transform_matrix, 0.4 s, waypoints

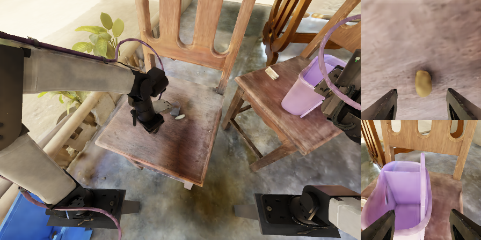R 298 -420 741, 66 -70 -27, -73 -69 1, 52. L 260 146 534, -1 1 -100, -68 -73 0, 47. Camera -5 16 1034, 51 3 -86, 3 -100 -2
right matrix: 0.195 -0.725 0.660 0.298 -0.189 -0.688 -0.700 -0.420 0.962 0.011 -0.271 0.741; gripper: 0.052
left matrix: 0.734 -0.679 -0.007 0.260 -0.679 -0.734 0.006 0.146 -0.009 0.001 -1.000 0.534; gripper: 0.047

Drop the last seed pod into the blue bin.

right matrix: 0.194 -0.726 0.660 0.298 -0.189 -0.688 -0.701 -0.420 0.962 0.011 -0.271 0.741; gripper: 0.053
left matrix: 0.734 -0.679 -0.008 0.257 -0.679 -0.734 0.008 0.148 -0.011 0.000 -1.000 0.514
